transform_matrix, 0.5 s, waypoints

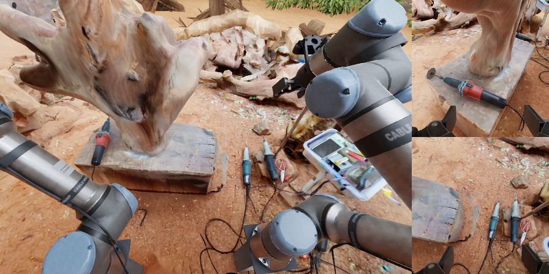R 374 -358 545, 47 0 -88, 2 -100 1, 88. L 534 713 337, 28 -77 -57, -92 -38 6, 88. Camera -100 6 891, 66 -13 -74, -12 -99 6
right matrix: 0.883 0.023 0.468 0.374 0.026 -1.000 -0.002 -0.358 0.468 0.014 -0.883 0.545; gripper: 0.088
left matrix: 0.259 -0.924 0.281 0.534 -0.508 -0.377 -0.774 0.713 0.821 0.057 -0.567 0.337; gripper: 0.088

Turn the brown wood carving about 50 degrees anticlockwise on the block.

right matrix: 0.739 0.089 0.667 0.480 0.132 -0.991 -0.014 -0.239 0.660 0.099 -0.745 0.504
left matrix: 0.182 -0.936 0.301 0.524 -0.479 -0.352 -0.804 0.719 0.859 0.002 -0.512 0.366
